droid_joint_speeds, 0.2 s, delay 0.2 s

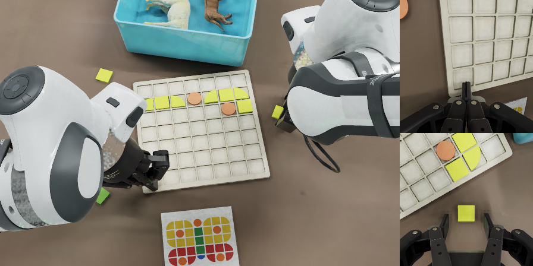R joints -6 14 34 -131 -2 151 -42, 485 -117 15, 6 17 -98, 95 -30 0, 54. L joints -20 -8 -28 -156 -53 161 -7, 331 104 19, 7 -36 -93, 16 -92 37, 0. Camera -2 1 860, 46 3 -89, 7 -100 0

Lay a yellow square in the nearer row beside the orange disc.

[0.02, 0.03, -0.01, 0.01, -0.03, 0.02, 0.02, 1.00, 0.00, 0.00, 0.00, 0.00, 0.00, 0.00, 0.00, 0.99]
